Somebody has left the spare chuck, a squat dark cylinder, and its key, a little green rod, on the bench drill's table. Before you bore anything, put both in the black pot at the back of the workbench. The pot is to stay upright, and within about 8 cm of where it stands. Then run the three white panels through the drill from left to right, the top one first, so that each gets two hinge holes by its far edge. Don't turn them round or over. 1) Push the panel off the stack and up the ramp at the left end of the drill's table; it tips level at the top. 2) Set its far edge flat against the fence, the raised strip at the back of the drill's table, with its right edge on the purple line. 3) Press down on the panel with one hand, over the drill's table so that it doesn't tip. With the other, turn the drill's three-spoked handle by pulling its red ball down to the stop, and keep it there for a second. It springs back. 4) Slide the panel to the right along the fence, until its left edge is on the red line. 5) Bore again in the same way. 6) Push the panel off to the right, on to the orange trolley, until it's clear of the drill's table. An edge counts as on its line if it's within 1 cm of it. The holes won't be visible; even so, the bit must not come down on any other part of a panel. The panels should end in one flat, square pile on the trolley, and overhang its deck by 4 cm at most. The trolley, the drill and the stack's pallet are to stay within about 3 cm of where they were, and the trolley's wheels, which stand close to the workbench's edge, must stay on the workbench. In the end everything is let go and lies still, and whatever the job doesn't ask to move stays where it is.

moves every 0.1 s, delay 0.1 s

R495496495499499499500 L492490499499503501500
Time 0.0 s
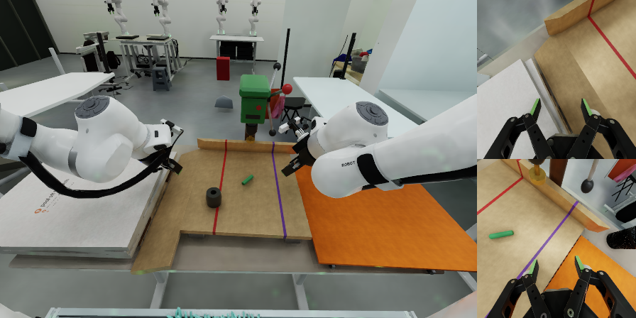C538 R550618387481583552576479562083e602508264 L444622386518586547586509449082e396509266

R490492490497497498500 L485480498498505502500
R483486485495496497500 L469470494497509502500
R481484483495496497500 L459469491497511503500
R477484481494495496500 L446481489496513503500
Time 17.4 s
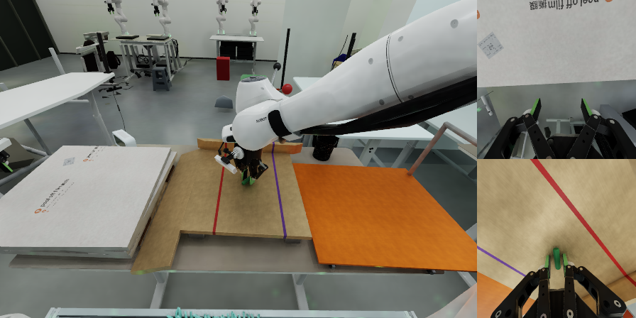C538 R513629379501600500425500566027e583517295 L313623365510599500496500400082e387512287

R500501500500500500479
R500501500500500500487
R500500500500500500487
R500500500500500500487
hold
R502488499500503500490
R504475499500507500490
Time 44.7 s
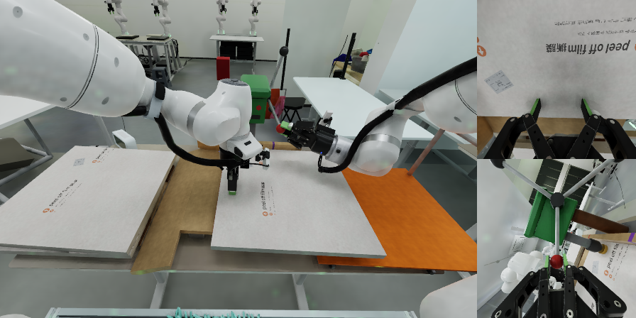C538 R537585401408483535499590543033e602513293 L499628370501600500495500400082e423516290

R501515505499502497490 L500509500
R501515505499502497490 L500509500
R501515505499502497490 L500509500
R501515505499502497490 L500509500
R501515505499502497490 L500509500
R501515505499502497490 L500509500
R501515505499502497490 L500509500
R501515504499502497490 L500509500
R501515505499502497490 L500509500
R501515505499502497490 L500509500
R501515505499502497490 L500509500
R501515504499502497490 L500509500
R501511503499502497490 L500509500
R500507502499502497490 L500509500
R500500499495502497490 L500509500
R500493497491502498490 L500509500
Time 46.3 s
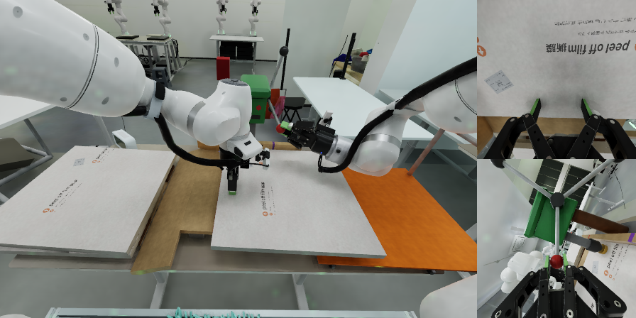C538 R537585400408483535500591542033e602513292 L499628370501600500495500400082e423516290

R500485496486501499490 L500509500
R500482496484501499490 L500509500
R500479497482501499490 L498497500500500498500
R500478498481501500490 L497484500500500494500
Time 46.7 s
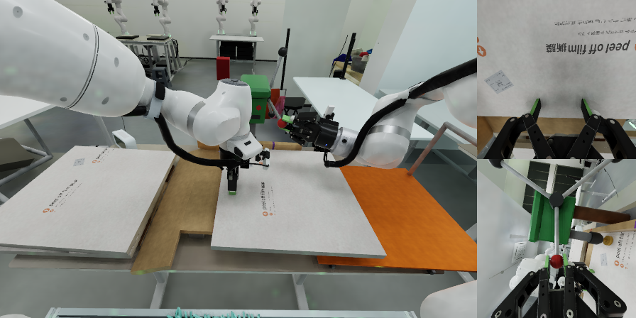C538 R537578399408491538500597523033e602510281 L499628370501600500495500400082e422516289

R500477500481501500490 L476483500499500492500
R500477502481500500490 L455489500499500492500
R500477504481500500490 L454507500499500492500
R501478505482500500490 L469513499500500492500
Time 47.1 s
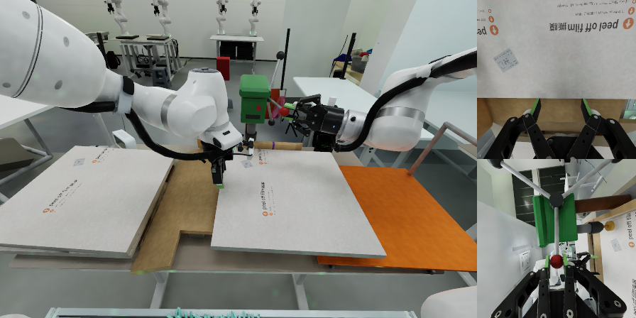C538 R537568399408501539499600496033e602508270 L487622371511599500496500400082e413512285

R501480506483501500490 L489520498499501491500
R501481507484501500490 L500522500499501490500
R501485507486501500490 L509517499499500493500
R501487507488500500490 L512512500500500496500
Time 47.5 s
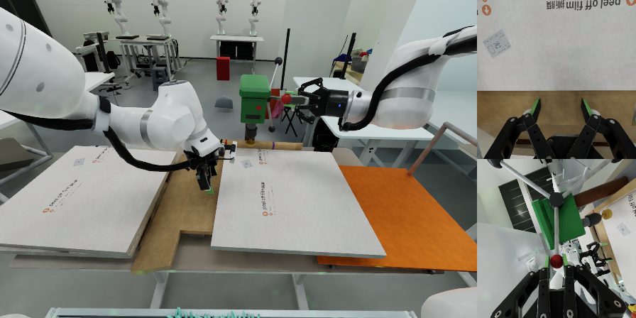C538 R537559401408509538498596472033e602508265 L482629371524597499495500400082e409511284

R501491506491500499490 L515504500
R501493505493500499490 L513502500
R501498503497500499490 L513502500
L514502500
